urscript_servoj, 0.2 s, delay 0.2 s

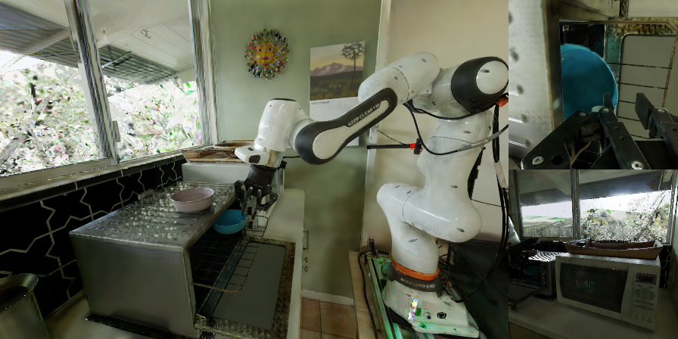R joints 31 -26 -11 -142 -13 136 -70, 472 146 208, 32 4 -95, -94 -11 -32, 32. Camera 240 662 476, 37 -90 -22, -93 -37 -4
servoj([0.5365, -0.4464, -0.1953, -2.4707, -0.2353, 2.3702, -1.2162])
rq_move(163)

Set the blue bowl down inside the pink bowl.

servoj([0.5370, -0.3963, -0.2048, -2.4711, -0.2368, 2.4197, -1.2166])
